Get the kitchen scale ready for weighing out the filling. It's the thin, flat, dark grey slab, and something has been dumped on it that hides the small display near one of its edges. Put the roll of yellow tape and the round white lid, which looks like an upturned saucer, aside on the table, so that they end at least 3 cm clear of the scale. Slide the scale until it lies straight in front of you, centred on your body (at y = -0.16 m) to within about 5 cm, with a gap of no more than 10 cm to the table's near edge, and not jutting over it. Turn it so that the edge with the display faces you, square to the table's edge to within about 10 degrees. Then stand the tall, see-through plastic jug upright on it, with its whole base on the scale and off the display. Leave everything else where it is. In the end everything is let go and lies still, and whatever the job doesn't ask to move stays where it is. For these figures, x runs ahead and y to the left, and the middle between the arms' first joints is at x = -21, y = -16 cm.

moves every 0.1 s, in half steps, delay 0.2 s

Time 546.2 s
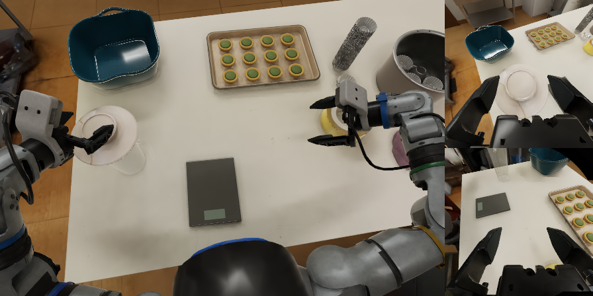C567 R549624316420558515520502598080e581594263 L440604309527555579595499468082e430599240

hold
hold
hold
hold
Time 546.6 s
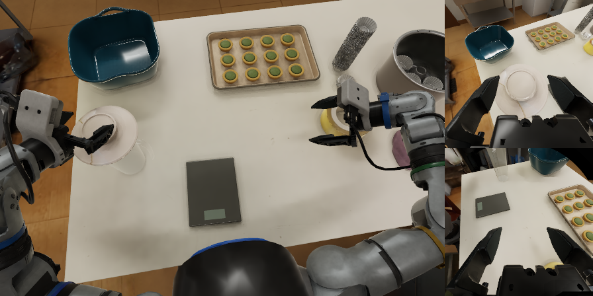C567 R549624316420558515520502598080e581594263 L440604309527555579595499468082e430599240

L500520510
L502538519
L503546520
L505538516
L506532508
L506528505
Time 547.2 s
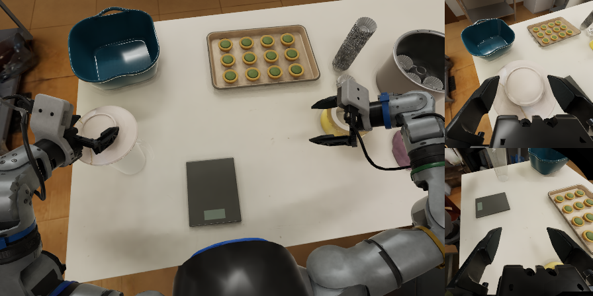C567 R549624316420558515521502598080e581594263 L439613311526557578595499469082e430603240

L502524499500500500474
L498520497496498501474
L494522495493496500484
L494524495491496502485
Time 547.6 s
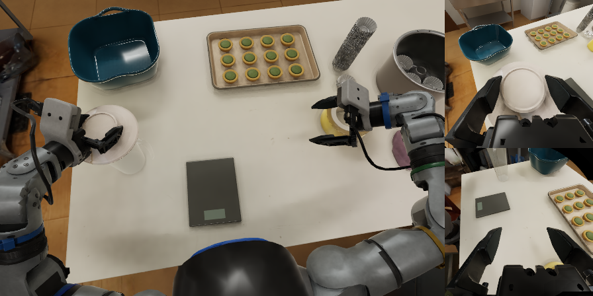C567 R550624316420558515521502598080e581594263 L441613313529551581594500467072e429606239

L494526495491496502486
L492526493491496502486
L492506493490496500490
L494488495490496500490
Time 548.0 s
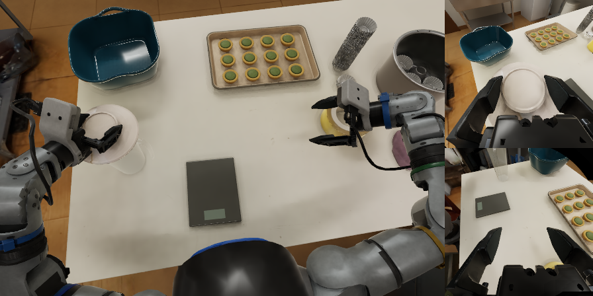C567 R550624316420558515521502598080e581594263 L441612313529550582594500467071e430605240

L492476493490496500488
L495472496493498500495
L496480498
L500500500500500500500
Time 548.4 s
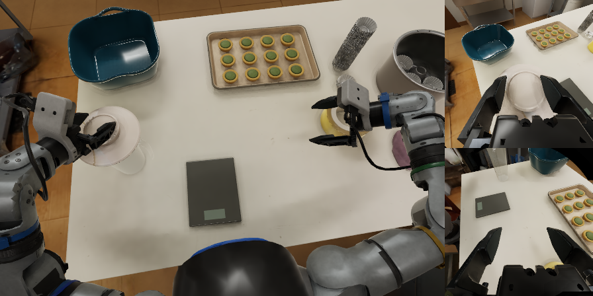C567 R550624316420558515520502598080e581594263 L440608312527553580595500468057e430603241

L500500500
L503492500
L503488500
hold
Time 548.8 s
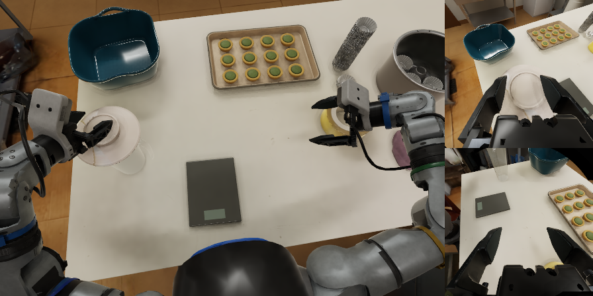C567 R550624316420558515520502598080e581594263 L440606312527553580595500468056e430601242

hold
hold
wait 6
L500500500500500500526
L500500500500500500526
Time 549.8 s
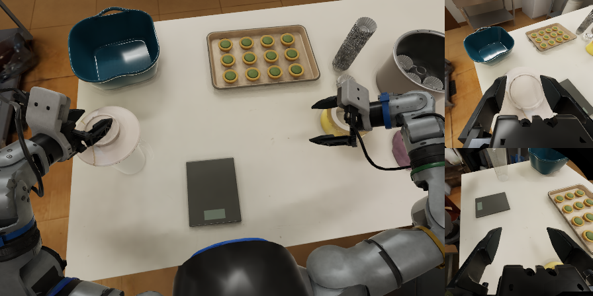C567 R550624316420558515521502598080e581594263 L440606312527553580595500468056e430601242

L500500500500500500514
hold
hold
hold
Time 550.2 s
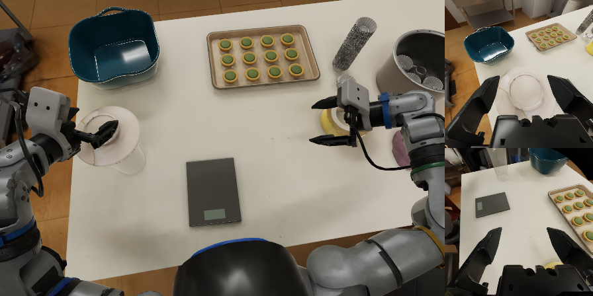C567 R550624316420558515521502598080e581594263 L440606312527553580595500468081e430601242

hold
L503516498498498501500
L508530497496498501500
L511534494
L512528496
L509528498
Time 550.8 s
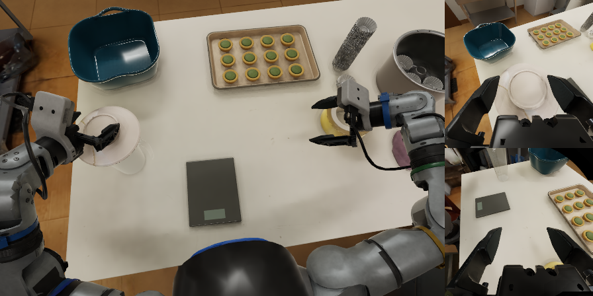C567 R550624316420558515521502598080e581594263 L440611312525556579595500470081e430603241

L506526501
L504522499499500498475
L502520499494500499475
L498520497493498500485e499496496
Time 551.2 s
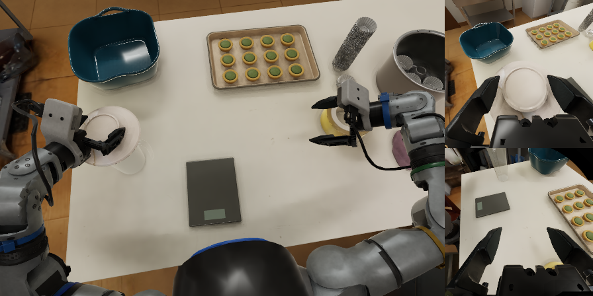C567 R550624316420558515521502598080e581594263 L442613312528551581594500467072e430606240

L496526495490498500488e498496494
L496526495490496500488
L496526495489496498488
L495524494488496501490
